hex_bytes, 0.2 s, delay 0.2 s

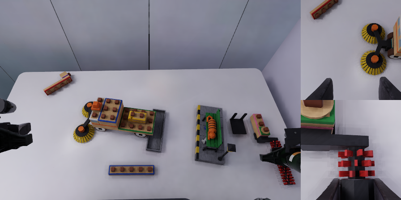R 459 668 220, 21 85 49, 97 -22 -3, 30. L -331 427 202, 4 72 70, 100 -2 -4, 46. Camera 704, 0 83 55, 100 0 0

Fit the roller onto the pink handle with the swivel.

7E87F382C8098027F3FEB8008008008008008008A1
